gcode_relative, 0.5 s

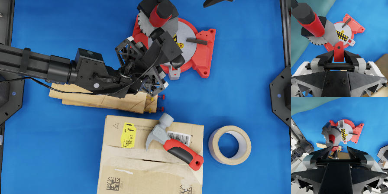R 179 -101 257, -8 28 -96, -11 -96 -27, 62. L 78 -9 126, 56 -32 -77, -73 -63 -27, 32. Camera -178 7 784, 23 0 -97, 2 -100 1

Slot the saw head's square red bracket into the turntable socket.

T1 G91 G1 X2.1 Y5.5 Z-15.8 A-0.4 B0.2 C-0.7 S63.0
T2 G91 G1 X8.6 Y-21.2 Z3.1 A1.5 B-1.1 C-4.9 S14.6
